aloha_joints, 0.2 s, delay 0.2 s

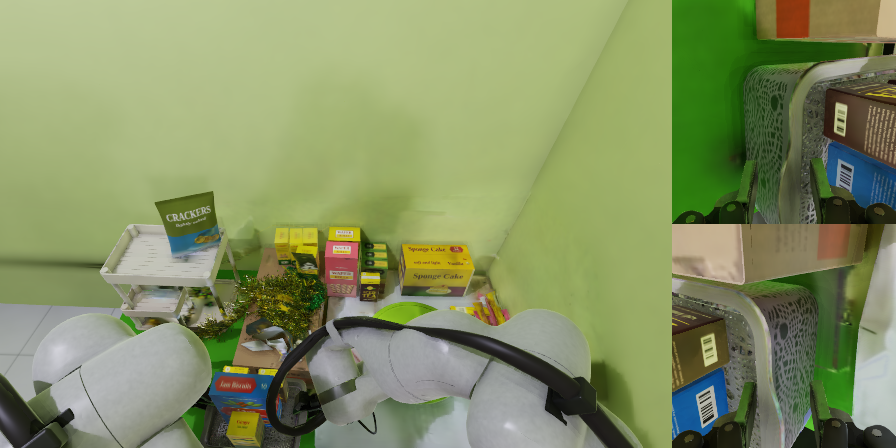R joints 6 14 49 -146 114 168 -59, 257 144 65, 0 59 -81, 1 -81 -59, 43. L joints -9 3 54 -154 -35 124 75, 265 393 78, 4 -59 -81, 1 -81 59, 42. Camera -44 60 1073, 70 1 -71, 3 -100 1
[-0.151, 0.054, 0.943, -2.684, -0.614, 2.163, 1.305, 0.46, 0.106, 0.247, 0.848, -2.553, 1.982, 2.925, -1.021, 0.47]

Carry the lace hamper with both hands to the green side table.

[-0.088, -0.285, 0.943, -2.668, -0.161, 2.095, 0.943, 0.50, 0.063, -0.260, 0.876, -2.752, 1.447, 2.646, -0.340, 0.51]
